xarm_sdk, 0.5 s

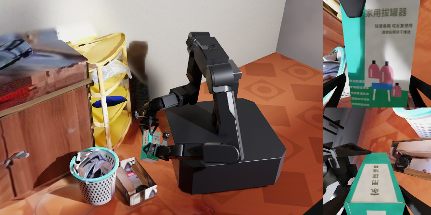R 450 68 311, 19 82 -53, 51 -55 -66, 63. L 440 155 263, 53 -70 -48, -78 -18 -59, 99. Base. Camera 610 1584 1538, -13 -82 -56, -99 15 0
right.set_servo_cartesian([449.7, 67.8, 310.9, -128.9, -31.6, 10.1])
right.set_gripper_position(537)
left.set_servo_cartesian([440.4, 154.6, 262.8, -129.2, -39.9, -115.1])
left.set_gripper_position(838)
base.move(0.0, 0.0, 0.0)

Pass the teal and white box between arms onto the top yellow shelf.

right.set_servo_cartesian([457.2, 66.6, 335.7, -128.8, -36.7, 8.9])
right.set_gripper_position(446)
left.set_servo_cartesian([412.8, 193.0, 284.7, -129.7, -39.4, -114.6])
left.set_gripper_position(847)
